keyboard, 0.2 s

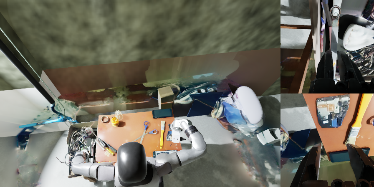R 194 1064 430, 2 97 25, -99 -1 10, 38. L -397 1276 322, -2 96 28, -99 2 -13, 8. Camera 1165, -2 83 56, 100 2 0

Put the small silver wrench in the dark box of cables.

L> d6 f23 w1 k1 e1 j2 x8
